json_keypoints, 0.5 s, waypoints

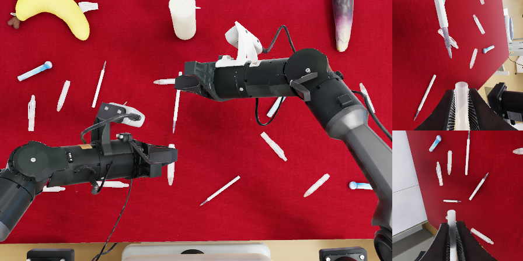R 373 14 198, 6 83 -56, -11 -55 -83, 5. L 249 42 204, 7 -81 -58, -20 -59 79, 10. Camera 257 -10 853, 5 0 -100, -2 -100 -1
{"right": {"points": [365.1, -85.2, 264.4, 374.1, 21.1, 208.1, 371.3, 7.5, 187.4]}, "left": {"points": [240.3, 139.3, 274.1, 246.3, 33.5, 215.8, 252.2, 51.0, 192.3]}}

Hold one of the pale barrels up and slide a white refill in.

{"right": {"points": [362.6, -82.2, 273.7, 370.7, 24.1, 217.8, 369.0, 13.5, 200.9]}, "left": {"points": [241.0, 139.3, 274.9, 248.2, 36.3, 212.9, 252.2, 48.0, 197.2]}}
